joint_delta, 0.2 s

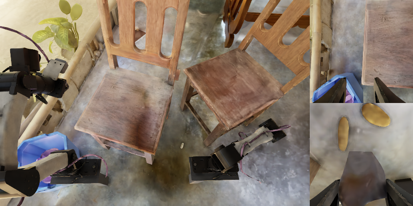R joints -64 187 74 16 -3 34, 100 -491 121, -1 14 -99, -99 14 3, 49. L joints 3 65 76 -69 5 21, 267 311 780, 53 -5 -85, -30 -95 -12, 30. Camera -134 -44 1367, 47 -1 -88, -2 -100 0

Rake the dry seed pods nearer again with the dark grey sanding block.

R497496499509499501458 L500500500500500500499
